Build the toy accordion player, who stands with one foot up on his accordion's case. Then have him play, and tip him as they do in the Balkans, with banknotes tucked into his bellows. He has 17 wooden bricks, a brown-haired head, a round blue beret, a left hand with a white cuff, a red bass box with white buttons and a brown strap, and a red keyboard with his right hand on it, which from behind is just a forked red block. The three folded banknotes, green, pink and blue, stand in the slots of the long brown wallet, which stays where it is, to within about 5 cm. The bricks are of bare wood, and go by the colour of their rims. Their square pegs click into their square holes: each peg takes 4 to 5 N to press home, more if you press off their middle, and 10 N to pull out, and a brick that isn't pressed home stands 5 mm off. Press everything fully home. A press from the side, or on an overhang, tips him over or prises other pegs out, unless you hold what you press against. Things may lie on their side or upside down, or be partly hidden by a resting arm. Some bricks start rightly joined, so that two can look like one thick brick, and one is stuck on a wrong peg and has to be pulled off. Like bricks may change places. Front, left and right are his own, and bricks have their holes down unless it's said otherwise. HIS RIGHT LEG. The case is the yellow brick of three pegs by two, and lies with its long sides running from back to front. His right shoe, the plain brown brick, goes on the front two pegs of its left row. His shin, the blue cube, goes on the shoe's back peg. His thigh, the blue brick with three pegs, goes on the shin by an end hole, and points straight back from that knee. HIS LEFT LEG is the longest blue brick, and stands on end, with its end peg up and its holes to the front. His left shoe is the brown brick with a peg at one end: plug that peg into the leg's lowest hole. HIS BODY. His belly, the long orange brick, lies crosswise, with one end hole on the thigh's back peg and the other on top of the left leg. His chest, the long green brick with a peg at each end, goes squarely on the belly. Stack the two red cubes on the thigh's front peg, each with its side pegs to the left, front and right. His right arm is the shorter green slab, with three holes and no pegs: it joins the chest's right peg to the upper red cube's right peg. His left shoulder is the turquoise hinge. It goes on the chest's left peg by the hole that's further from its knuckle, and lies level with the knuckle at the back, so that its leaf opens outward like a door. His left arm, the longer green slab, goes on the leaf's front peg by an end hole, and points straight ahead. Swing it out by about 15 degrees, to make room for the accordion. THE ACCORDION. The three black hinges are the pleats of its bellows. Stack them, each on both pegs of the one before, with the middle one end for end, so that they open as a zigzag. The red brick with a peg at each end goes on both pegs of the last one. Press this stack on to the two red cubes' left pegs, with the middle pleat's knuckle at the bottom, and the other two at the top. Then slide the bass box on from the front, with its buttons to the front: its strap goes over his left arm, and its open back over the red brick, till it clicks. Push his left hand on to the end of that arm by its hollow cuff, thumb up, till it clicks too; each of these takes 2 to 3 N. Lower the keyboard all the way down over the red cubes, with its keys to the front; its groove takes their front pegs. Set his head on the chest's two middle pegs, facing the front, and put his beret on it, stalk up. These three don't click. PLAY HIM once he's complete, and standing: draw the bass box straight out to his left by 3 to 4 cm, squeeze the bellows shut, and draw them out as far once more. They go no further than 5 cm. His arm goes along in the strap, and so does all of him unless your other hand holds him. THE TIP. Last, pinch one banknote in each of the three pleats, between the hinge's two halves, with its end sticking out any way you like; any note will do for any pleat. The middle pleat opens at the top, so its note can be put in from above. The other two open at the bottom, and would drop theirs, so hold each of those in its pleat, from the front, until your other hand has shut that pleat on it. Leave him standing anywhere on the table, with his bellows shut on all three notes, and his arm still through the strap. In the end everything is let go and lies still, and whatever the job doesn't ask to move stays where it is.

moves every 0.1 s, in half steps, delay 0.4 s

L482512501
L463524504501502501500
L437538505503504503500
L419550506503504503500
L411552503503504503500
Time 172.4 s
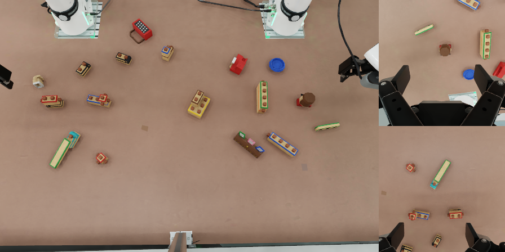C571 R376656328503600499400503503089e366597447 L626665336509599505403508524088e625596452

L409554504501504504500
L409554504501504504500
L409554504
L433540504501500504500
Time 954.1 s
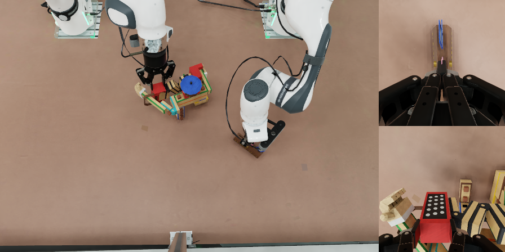C571 R476716360498595470593513535045e393602449 L568749314519597483432500426001e600622416

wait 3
L501478501
L500456503
L505420517499502499499
L508388533496502498499
L517366566493504495499
L525356596490506492499
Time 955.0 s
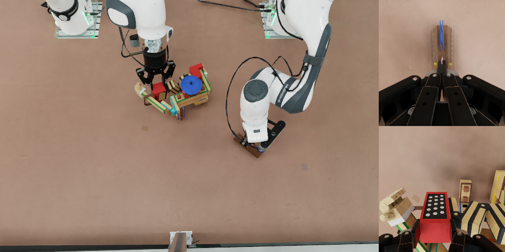C571 R476716360498595470593513535045e393602449 L569748314520597484433501426001e600621417

L524394595492506494499
L528404615490506492499
L532408625489506491499
L533404638486506488499
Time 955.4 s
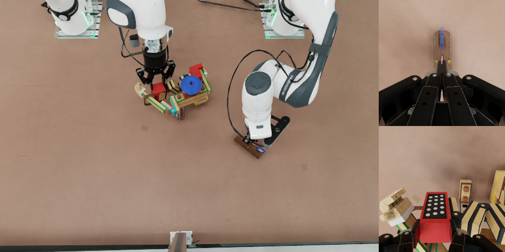C571 R476716360498595470593513535045e393602449 L569733315522596480432501427001e603615423

L532396649484506488499
L525420620488506492499
L522422626485508492499
L519424631482508489499
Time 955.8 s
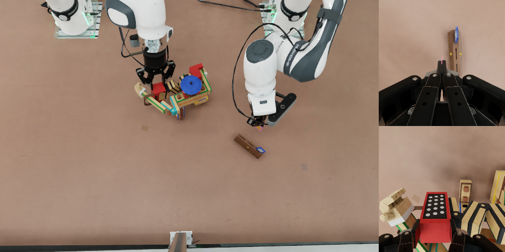C571 R476716360498595470593513535045e393602449 L572719327527593475430501429001e608604437

L510422645477510483499
L499418660473512482499
L498438626479510486499
L496452612479510486499
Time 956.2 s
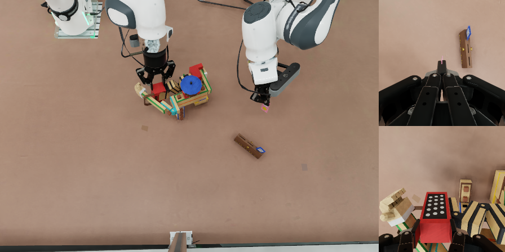C571 R476716360498595470593513535045e393602449 L575706342532589467428500430001e616597454

L495464596479510486499
L490470596478512485499
L490478579484510488499
L480480580479510486499
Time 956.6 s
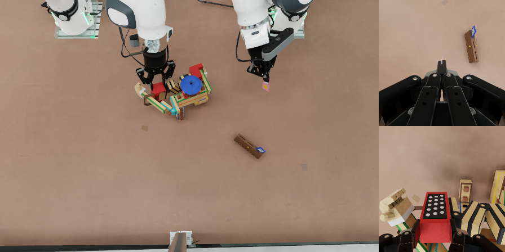C571 R476716360498595470593513535045e393602449 L572695359538581455425499434001e622595468

L475478579477512483499
L466478585474512480499
L456482588473514479499
L452486587470514479499
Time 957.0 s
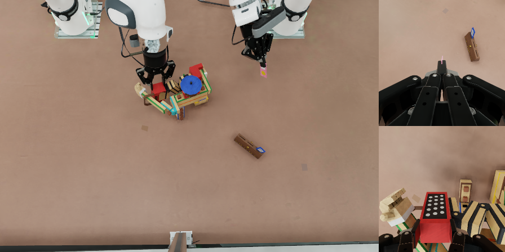C571 R476716360498595470593513535045e393602449 L569691370543573446422499437001e625594475

L452490578471514477499
L447500572473514476499
L440506568473514476499
L435510562476512476499
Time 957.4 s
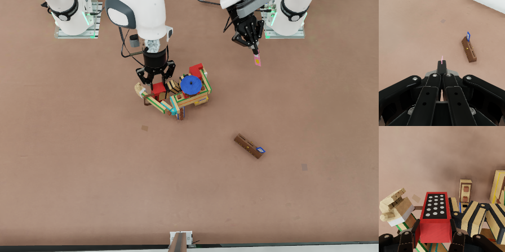C571 R476716360498595470593513535045e393602449 L561686381546560435419499441001e624595478

L426512559477512478499
L419516557476512476499
L419518554479510476499
L414528548479510476499
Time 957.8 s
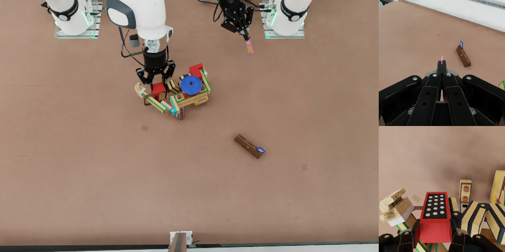C571 R476716360498595470593513535045e393602449 L554684392548543423415500447001e618595477

L409536542479510476499
L408542538479508476499
L431540528487506482499
L430546521488504484499
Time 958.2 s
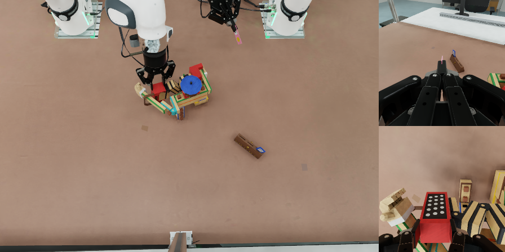C571 R476716360498595470593513535045e393602449 L543683400547526415412502452001e606597470

L427546515487504482499
L417544513484506482499
L434542514487504485499
L434550508489504485499
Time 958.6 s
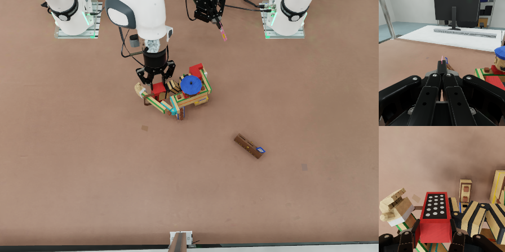C571 R476716360498595470593513535045e393602449 L531687404544512411410506456001e590604461

L431554501489504485499
L422554495487506485499
L439546498489504485499
L438550494491502484499
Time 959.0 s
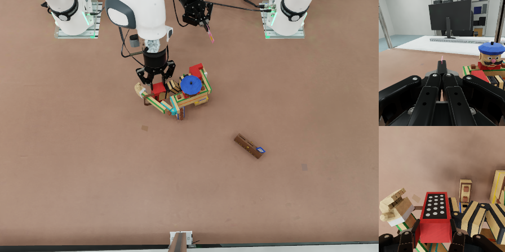C571 R476716360498595470593513535045e393602449 L520692405542501409410508458001e576614456

L435552488491502484499
L426554484490504482499
L441544489494502484499
L443548484495500483499
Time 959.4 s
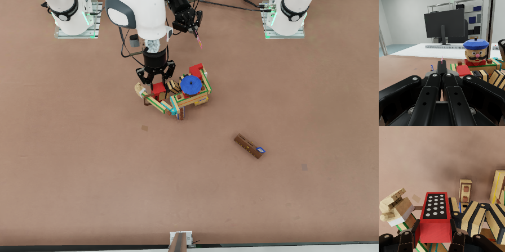C571 R476716360498595470593513535045e393602449 L510698403539493408409509460001e566624454

L439550480495502483499
L431552471492502483499
L446544479494500484499
L449548476497500484499
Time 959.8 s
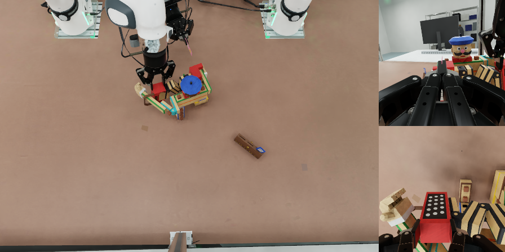C571 R476716360498595470593513535045e393602449 L501705399537486408408510462001e558635454

L453546475498500486499
L455540474498500486499
L463532480499500487499
L473526479501500489499
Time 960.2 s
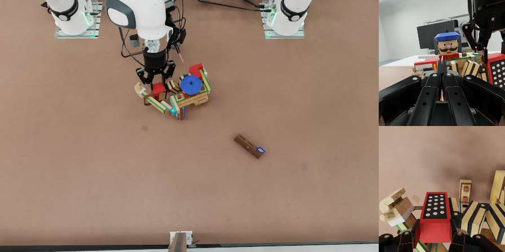C571 R476716360498595470593513535045e393602449 L493711394535480408408512462001e553645454

L480522478503502489499
L483518478505502490499
L486516478505502490499
L485514484506504492499
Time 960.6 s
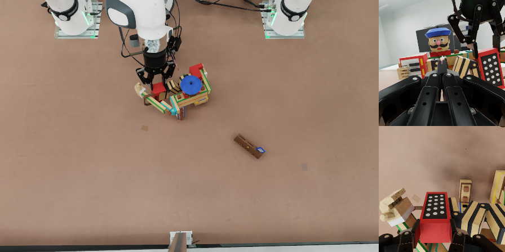C571 R476716360498595470593513535045e393602449 L489716390535476409409513462001e550653453

L489514485508504490499
L492516485508504490499
L495514483508502490499
L497514479508502490499
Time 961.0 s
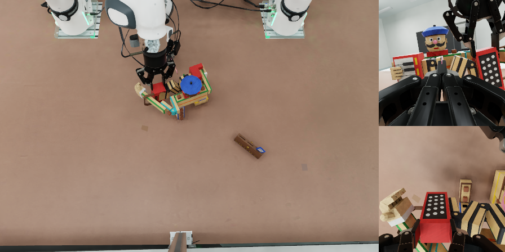C571 R476716360498595470593513535045e393602449 L489716387535474410409512461001e550656453

L497516481508502490499
L495516486509504492499
L493516490510504491499
L493516493510504491499
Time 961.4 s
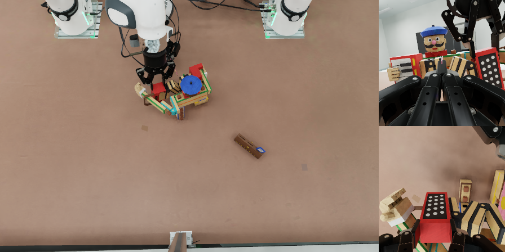C571 R476716360498595470593513535045e393602449 L489716385535473410409512461001e550656453

L492514494509504492499
L495514494509504492499
L495514494508504490499
L495514494509502492499
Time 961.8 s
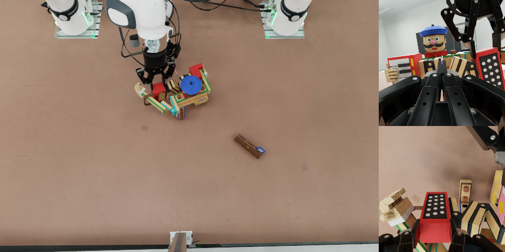C571 R476716360498595470593513535045e393602449 L489717384535474410409512461001e550656452

L495514494509502492499
L495514494509502492499
L495514494509502492499
L495514494509502492499
L496512496508502490499
L497508497505502493499
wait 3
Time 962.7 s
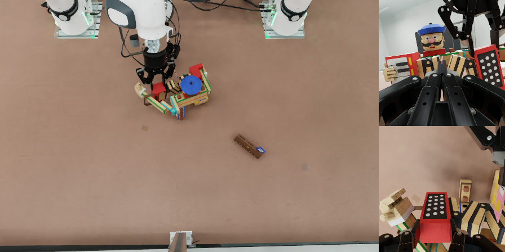C571 R476716360498595470593513535045e393602449 L488718383534475409409516462001e550656452

L502500493
L504498486
L507498478499504499499
L508496474
L513496472
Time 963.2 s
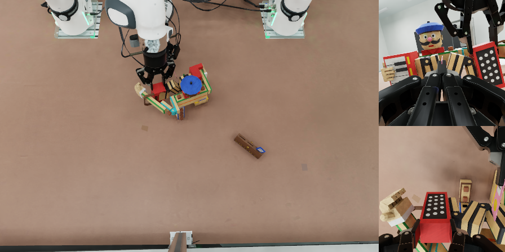C571 R476716360498595470593513535045e393602449 L488718383534476409409517462001e550656452

L516494472
L514492474
L515492475
L511490482
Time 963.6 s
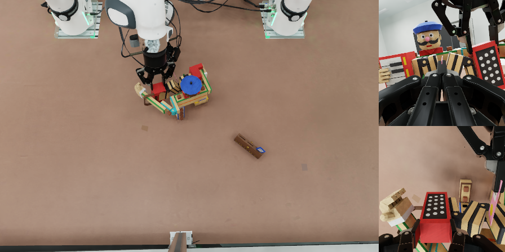C571 R476716360498595470593513535045e393602449 L489719380533475409409518462001e550656450

L511488485
L511486488
L512486486
L512486484
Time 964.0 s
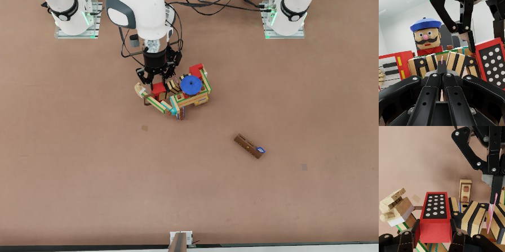C571 R476716360498595470593513535045e393602449 L490720376533475409409518462001e551656448

L514486482
L511486488
L509486492
L506488497
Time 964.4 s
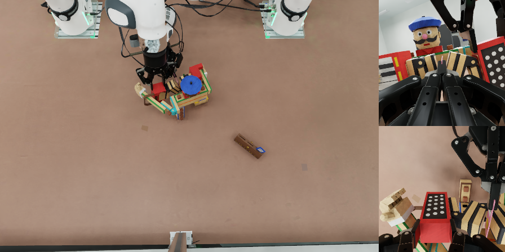C571 R476716360498595470593513535045e393602449 L491720374533475409410519462001e551656447

L504488502
L504488502
L504488502
L504488502
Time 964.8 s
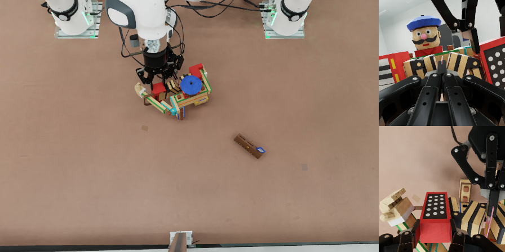C571 R476716360498595470593513535045e393602449 L492719372533475409410519462001e552655447

L504488502
L504490502
L506494500
L504500499
L503504500
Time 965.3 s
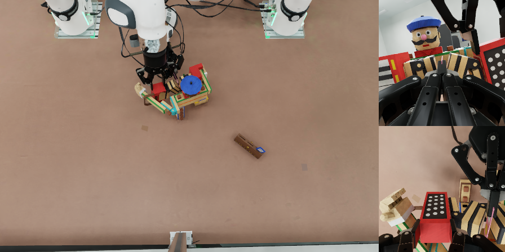C571 R476716360498595470593513535045e393602449 L492719372532475409409518463001e552654447

L503506500
L501506499
L501506499
L501506499
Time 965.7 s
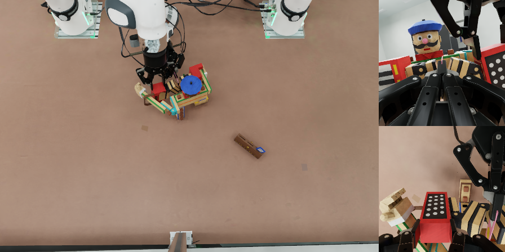C571 R476716360498595470593513535045e393602449 L492717372531475408408518464001e552652447

L501506499
L500506500
L500506500
L500504500
L500504500
L500504500
L500504500
L500504500
L500504500
L500504500
R501500499 L501502501499498501499
R503498500500500503490 L501500501497500503499
R503496500498500504490 L503502503497500506499
R504494502497500506490 L504502502495500507499
R507492502498500507490 L504502502495498507499
R507492502497500508490 L506504503495498507499
R507492502495500507490 L506504503495498507499
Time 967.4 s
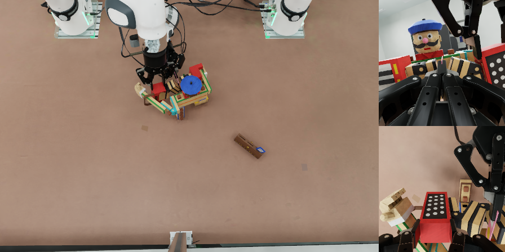C571 R476716360497595470593513535045e393602449 L493717372531475408408516464001e553652447

R508492503494500508490 L507504505495498507499
R508492503494500508490 L507504505495496507499
R508490503494500508490 L508506506495496507499
R508490503494502508490 L510506505495496507499
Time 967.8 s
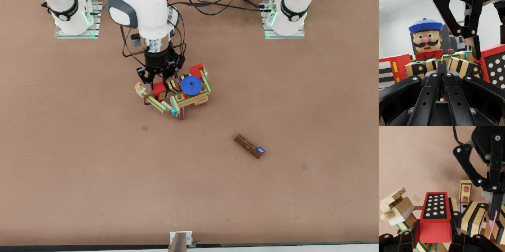C571 R476716360496596471592515535045e394603449 L493717372531475408407513465001e553652447

R510490502494502508490 L510506505495494507499
R510490502491502508490 L511506506495494507499
R510492502491502508490 L511506506495494507499
R510492502491504508490 L511506509495494507499
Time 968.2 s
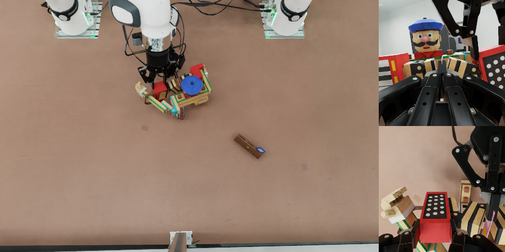C571 R477715361494595471592517536045e395603449 L493717372531475408406509466001e553652447

R510492502493504507490 L511506509494494508499
R510492502493502507490 L511504509494494508499
R511490501493502507490 L511504509494492508499
R511490501491502508490 L511506509495492507499
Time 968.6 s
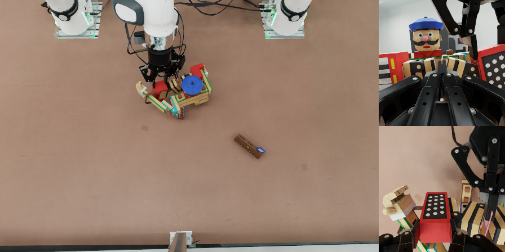C571 R478714361491595470591520536045e396603449 L493717372531475408406506466001e553652447

R513490502491502508490 L511506509495492507499
R513492502491504508490 L511506509494492508499
R513492502491504508490 L509506510494492508499
R513492502491502508490 L508508509494492508499
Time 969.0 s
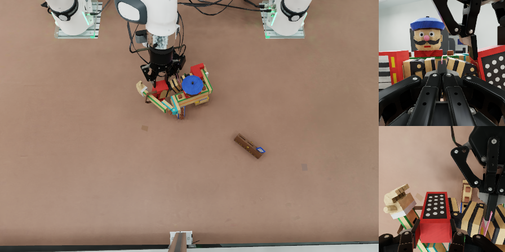C571 R478714361489595469591522536045e397604449 L494717372532475409406502466001e553652447

R513492502491502508490 L508508509494492508499
R511494501491502505490 L507508510495492507499
R510494502493502504490 L507508510497494506499
R508496500493502501490 L504508510497494503499
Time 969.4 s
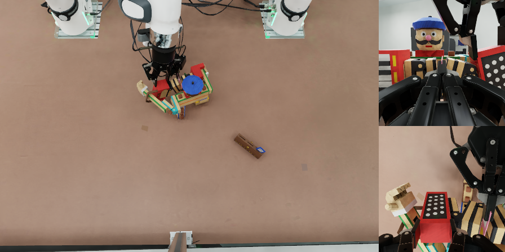C571 R479713362486594468590525536045e398604449 L494717372533474409406498466001e553652446

R508496500493502501490 L504508510499494501499
R508496500493502501490 L504508510499494501499
R508496500493502501490 L504508510499494501499
R508496500493502501490 L504508510499494501499
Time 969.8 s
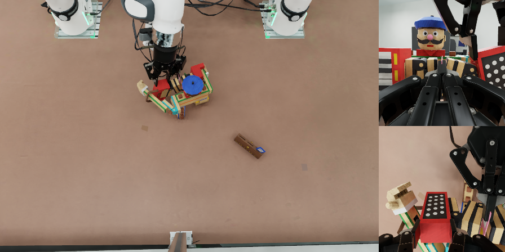C571 R479713362485593468590527536045e399605449 L495717372534474410406496466001e552652446

R508496500493502501490 L504508510499494501499
R507496502494502503490 L504506510499494501499
R506496500 L502506509499494501499
R501498499 L501506507
R500498497 L500504506
R499498496 L500504506
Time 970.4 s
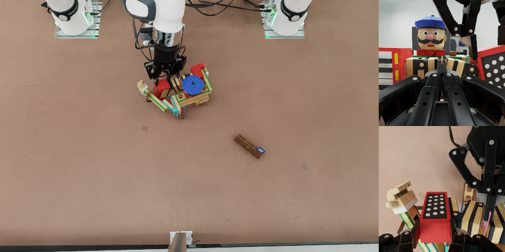C571 R480713362485593466590528535045e399605449 L495718372535474410406496465001e552653446

R500498497 L500502506
R500498497 L500502506
R499498496 L500502503
R499498496
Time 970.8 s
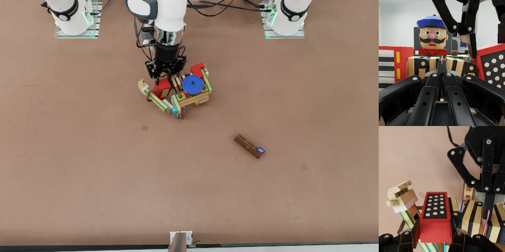C571 R481712362484592465590528534045e399605450 L495718372536474410407495464001e552654446

R499498496
R499498496
hold
hold
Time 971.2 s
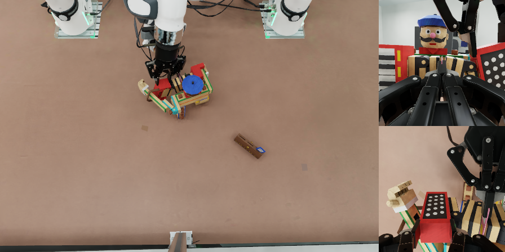C571 R481712362484592465590528534045e399605450 L495718373536474411407495464001e552654446

hold
hold
hold
hold
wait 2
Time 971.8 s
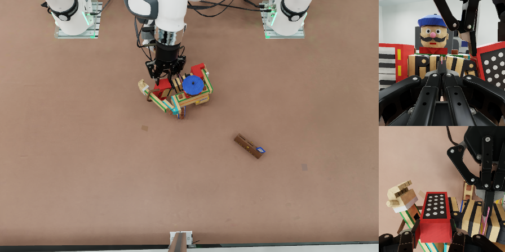C571 R481712362484592465590529534045e400605450 L495718373537474411407495463001e552655446

R500500500 L500498503
R503498500500500503490 L503498503
R503498500498500504490 L504498502
R504496502 L504498502501500499499
R504498502497500506490 L506498500
R504496502 L506498500503502497499
R507496502497500506490 L508496500
R507496502 L508496500
R507496502500500506490 L510494499
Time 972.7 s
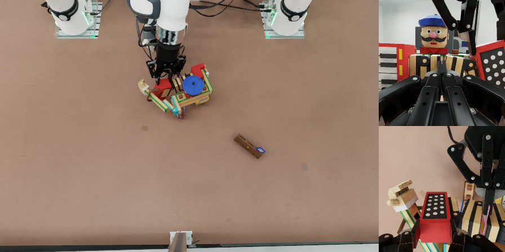C571 R481712362482592464589531534045e401605450 L495719373537474411407495463001e552655447

R507496502 L510494499504504496499
R506498500 L510494499504504496499
R504500502 L510494499504504496499
R504500502 L510492499
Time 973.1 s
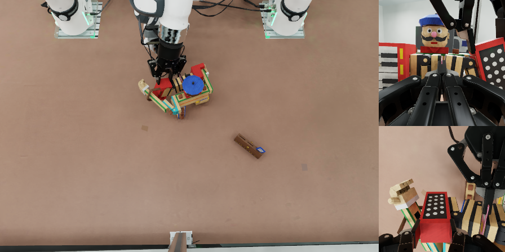C571 R482711362479591463588534534045e402606450 L495719373537474411407495463001e552655447

R504500502 L510490496
L510490496
L509492495
L509494495
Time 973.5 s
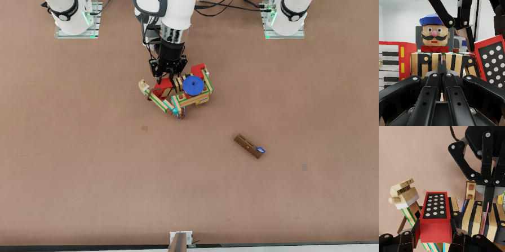C571 R482711362478590463588535533045e403606450 L496719374537474411407496463001e552654447

L509496495
L509496495
L509496495
L509496495
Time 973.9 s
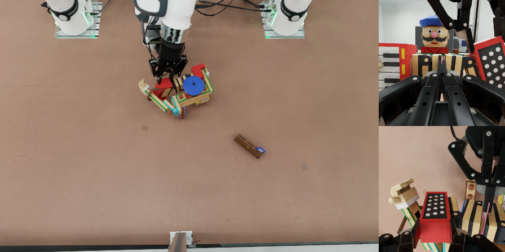C571 R482711362478590463588535533045e403607450 L496719374537474411407496463001e552654447

L506498495
L503498494
R497502503 L502500496
R497502503
R497502503
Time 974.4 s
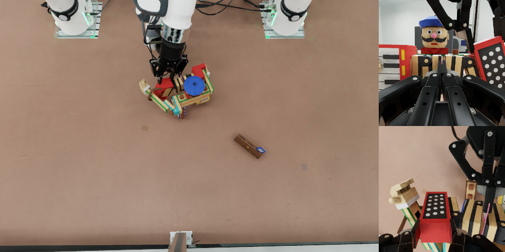C571 R483711362478590463588535533045e403607450 L496718374536475410407497464001e552652447

R497502503 L501504499
R497502503 L500504497
R497502503 L500504497
R497502503 L500504497
